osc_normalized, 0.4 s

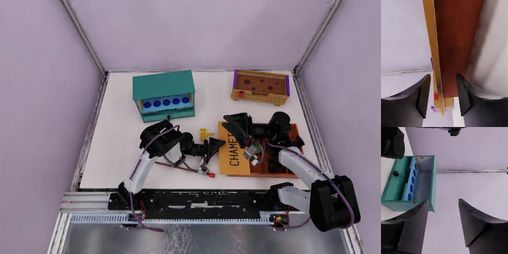R 247 -86 262, 2 100 0, 0 0 100, 52. L 248 -93 46, -9 -99 -9, 1 9 -100, 43. Camera -159 29 954, 49 3 -87, 1 -100 -2

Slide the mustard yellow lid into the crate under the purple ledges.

[0.000, 0.000, 0.000, 0.000, 0.000, 0.000, -0.16, 0.000, 0.002, -0.013, 0.011, 0.009, 0.005, 1.00]
